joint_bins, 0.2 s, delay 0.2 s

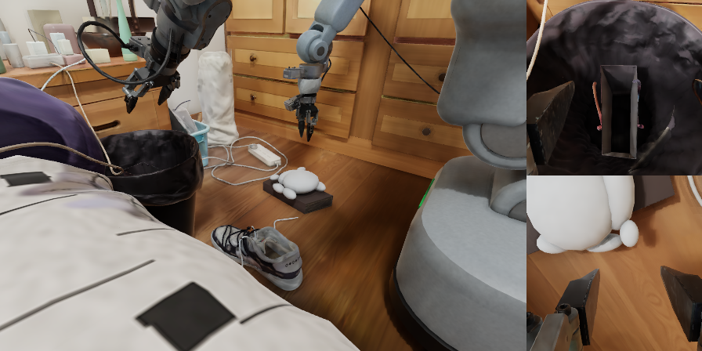R joints 43 79 -125 86 105 -32 -10, 462 -132 214, -1 0 -100, 89 -46 0, 45. L joints -20 -17 66 -103 -113 25 -40, 602 371 407, 67 6 -74, 8 -100 0, 79. Camera 8 694 580, 54 -69 -49, -79 -62 0

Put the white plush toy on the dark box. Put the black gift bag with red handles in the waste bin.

128 128 128 128 128 128 128 115 128 128 128 128 128 128 128 201
